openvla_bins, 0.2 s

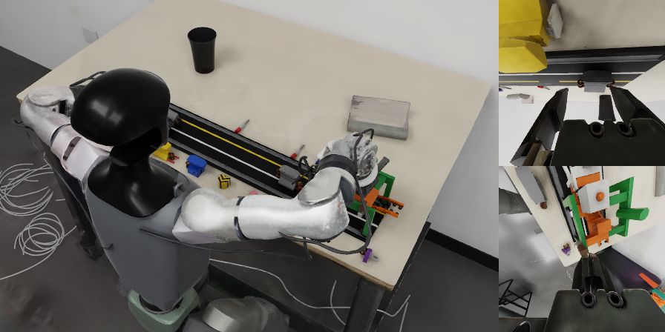R 226 57 1002, 25 46 85, 69 -70 17, 0. L -226 -119 1305, 45 11 89, -79 -42 45, 63. Camera 923, 0 -68 -73

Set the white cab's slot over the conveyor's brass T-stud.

128 128 128 128 128 128 0 127 128 129 131 128 131 186
